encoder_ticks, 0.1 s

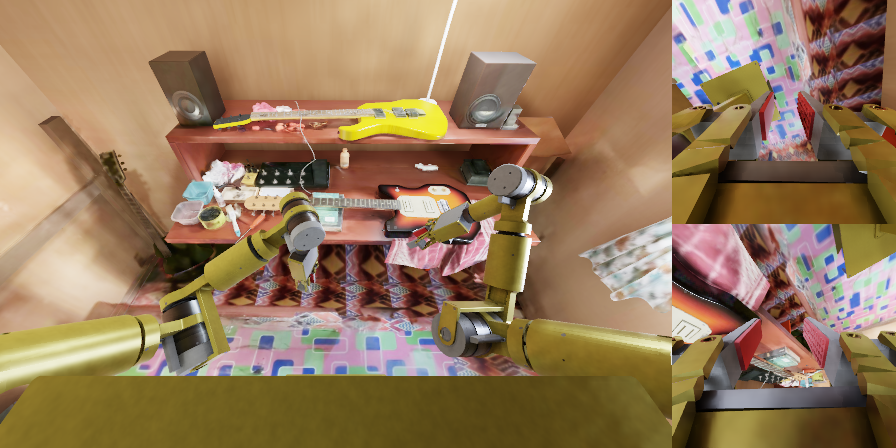R joints -62 114 -88 106 1 -115 -49, 528 -262 147, 29 41 -86, -82 57 0, 48. L joints -120 -110 149 -84 -17 115 -137, 400 85 79, 0 1 -100, 94 -34 0, 26. Torso joints 360. Base. Head 0 49. Camera 62 0 754, 66 0 -75, 0 -100 0
1347,3342,1050,3258,2055,734,1486,48,684,793,3740,1095,1854,3361,486,26,360,0,0,2048,2048,2602

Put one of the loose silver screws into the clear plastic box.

1347,3342,1050,3258,2055,734,1486,48,684,792,3739,1095,1855,3361,486,26,360,9,3,2048,2048,2601
